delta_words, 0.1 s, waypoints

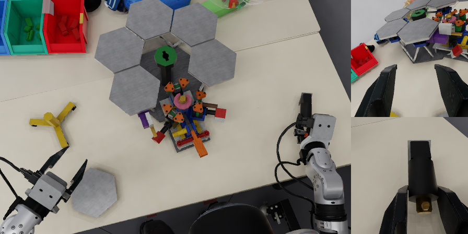R 341 886 287, 6 45 89, 100 4 -8, 28. L -205 709 144, 47 24 85, 79 31 -52, 42. Camera 929, 0 95 31, 100 0 0

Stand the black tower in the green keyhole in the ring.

R left 35 up 15 near 15 ccw 9 tipleft 6 close 28 L up 5 away 8 tipnear 5 cw 5 tipright 6 open 1
